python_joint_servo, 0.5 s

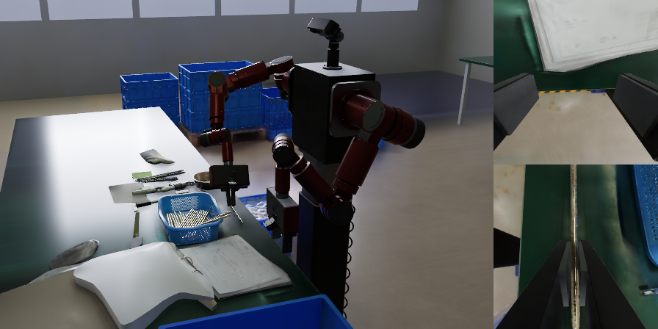R joints -18 81 136 71 -66 8 -44, 374 -67 28, 11 55 -83, 99 -6 9, 6. L joints -115 -90 107 -115 -12 139 -22, 379 426 112, -1 -1 -100, -4 -100 1, 78. Camera 943 1678 856, -32 -88 -34, -94 34 0
right.servo_j([-0.315, 1.422, 2.381, 1.232, -1.146, 0.143, -0.775])
right.gripper.move(0.006)
left.servo_j([-2.004, -1.573, 1.865, -2.005, -0.206, 2.424, -0.377])
left.gripper.move(0.078)

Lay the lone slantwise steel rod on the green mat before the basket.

right.servo_j([-0.326, 1.425, 2.377, 1.225, -1.147, 0.135, -0.777])
right.gripper.move(0.000)
